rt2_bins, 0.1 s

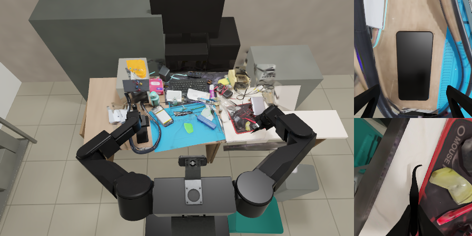R 456 -456 36, -7 16 -98, 87 50 2, 9. L 468 287 87, 17 2 -99, 17 -99 0, 88. Camera -116 45 1207, 49 1 -87, -2 -100 -2

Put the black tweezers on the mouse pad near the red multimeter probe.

0 128 127 126 128 128 128 255 128 128 128 128 128 128 31
